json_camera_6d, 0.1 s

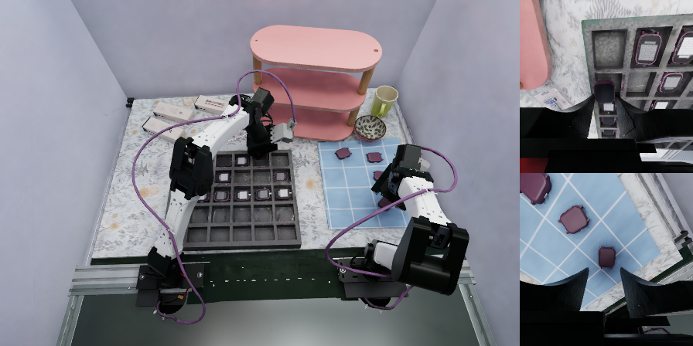R 417 79 958, 33 14 93, 75 57 -35, 63. L -1 -75 1050, 36 45 82, 0 87 -49, 41. Camera 938, -3 -51 -86
{"right": {"position": [0.417, 0.079, 0.958], "rotation": [0.580, -0.811, -0.079, 0.745, 0.567, -0.351], "gripper": 0.063}, "left": {"position": [-0.001, -0.075, 1.050], "rotation": [0.934, -0.175, -0.312, 0.001, 0.873, -0.487], "gripper": 0.041}}

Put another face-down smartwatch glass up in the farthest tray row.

{"right": {"position": [0.424, 0.080, 0.958], "rotation": [0.593, -0.798, -0.111, 0.714, 0.584, -0.385], "gripper": 0.064}, "left": {"position": [-0.001, -0.069, 1.050], "rotation": [0.933, -0.201, -0.299, 0.016, 0.853, -0.522], "gripper": 0.029}}
